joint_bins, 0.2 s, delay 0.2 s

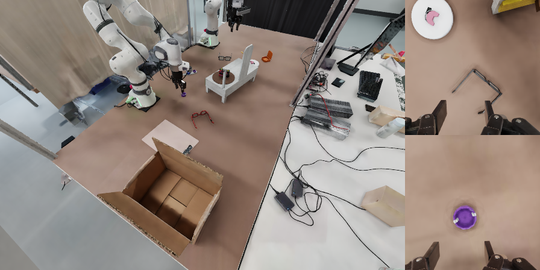R joints -3 -37 68 -175 62 141 -72, 190 -346 74, 0 0 -100, 97 -23 0, 62. L joints 7 -39 -37 -151 -24 115 17, 308 338 270, 0 0 -100, -48 -88 0, 52. Camera 853 -1111 864, -31 50 -81, 86 51 -2

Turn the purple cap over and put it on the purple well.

111 130 148 134 138 131 173 180 128 128 128 128 128 128 128 149
